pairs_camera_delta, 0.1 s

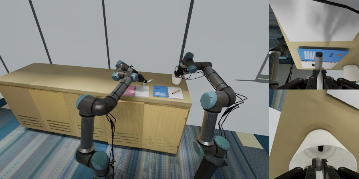R 472 -142 1471, -11 55 82, -97 12 -21, 14. L 108 -76 1274, 83 52 21, 11 -52 85, 12. Camera 719, 1 -85 -52

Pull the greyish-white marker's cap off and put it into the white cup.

R: position x=-2 y=+10 z=+10 rotation rx=-0.1 ry=+0.0 rz=+0.0 grip=-14 | L: position x=+0 y=+0 z=+0 grip=-12
